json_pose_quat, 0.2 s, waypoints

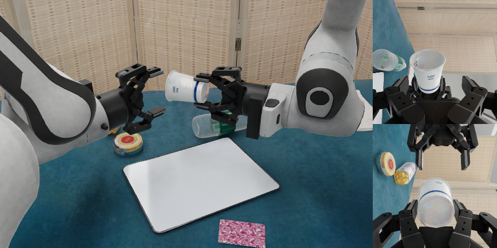R 547 -49 168, 49 87 -2, 0 2 100, 55. L 528 44 183, 60 -80 1, 1 2 100, 85. Camera -158 51 522, 85 -8 -53, -9 -100 0
{"right": {"position": [0.547, -0.049, 0.168], "rotation": [0.179, 0.177, 0.690, 0.678], "gripper": 0.055}, "left": {"position": [0.528, 0.044, 0.183], "rotation": [0.676, 0.665, 0.231, 0.217], "gripper": 0.085}}

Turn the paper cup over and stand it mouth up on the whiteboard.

{"right": {"position": [0.543, -0.045, 0.176], "rotation": [0.173, 0.173, 0.685, 0.686]}, "left": {"position": [0.515, 0.046, 0.178], "rotation": [0.671, 0.670, 0.226, 0.223]}}
